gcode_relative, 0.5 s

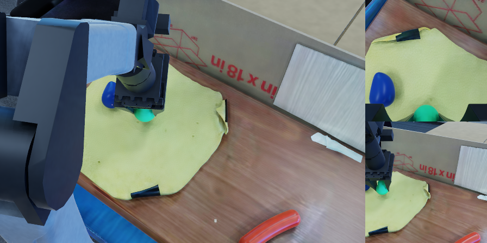R 308 164 33, 41 26 -88, 53 -85 0, 34. Camera 0 -162 591, 48 36 -80, 61 -80 0

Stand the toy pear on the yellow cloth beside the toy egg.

G91 G1 X0.1 Y-1.3 Z-1.2 A-0.1 B0.1 C-0.1 S0.0
